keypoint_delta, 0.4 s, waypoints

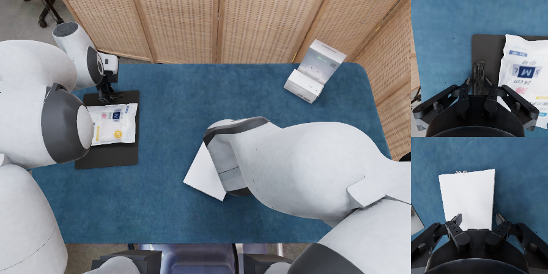R 76 811 209, -31 94 15, 85 34 -40, 85. L -384 819 520, 0 100 0, 10 0 -100, 34. Camera 837, 0 93 38, 100 0 0

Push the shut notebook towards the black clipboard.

R470500514504502499496499503 L514491462499500522505500475
